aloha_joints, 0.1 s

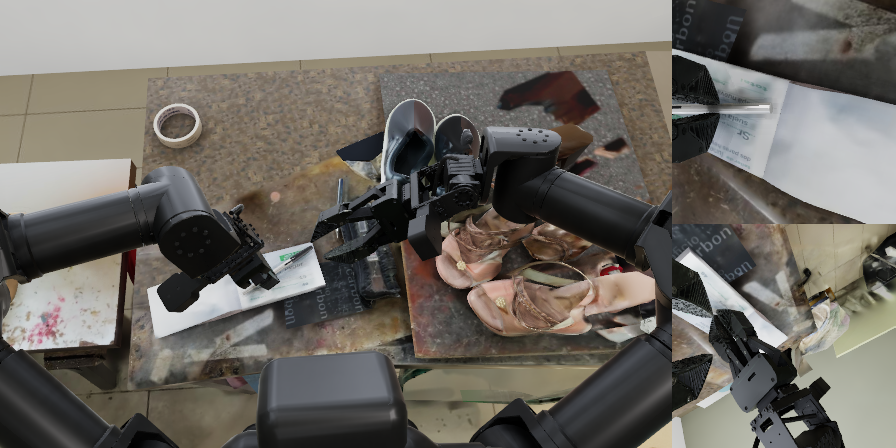R joints 52 -131 -45 -105 -39 -43 33, 359 0 159, -19 83 -52, 50 54 68, 36. L joints 53 137 65 -119 -47 -62 -24, 357 100 30, 13 -19 -97, 84 54 0, 7. Camera 40 -4 990, 40 -2 -92, -4 -100 1
[0.930, 2.394, 1.127, -2.074, -0.827, -1.079, -0.423, 0.07, 0.907, -2.279, -0.778, -1.838, -0.673, -0.746, 0.578, 0.38]

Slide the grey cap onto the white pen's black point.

[0.934, 2.393, 1.124, -2.078, -0.830, -1.079, -0.424, 0.00, 0.905, -2.275, -0.771, -1.837, -0.668, -0.736, 0.578, 0.38]
